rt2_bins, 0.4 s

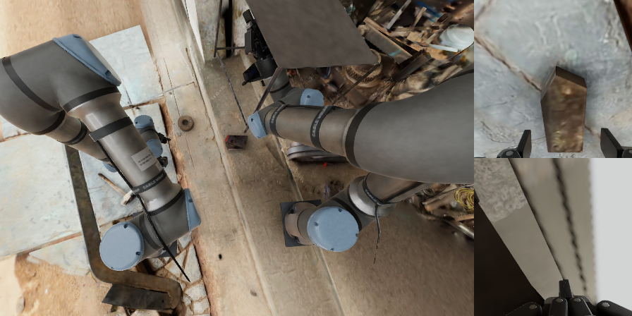R 591 -82 641, 59 49 64, -76 61 23, 0. L 309 385 30, -46 14 -88, -30 -95 1, 70. Camera 81 -1 1054, 24 -5 -97, -7 -100 4

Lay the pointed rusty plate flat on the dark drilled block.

0 128 128 128 128 128 128 254 127 128 127 128 128 129 52
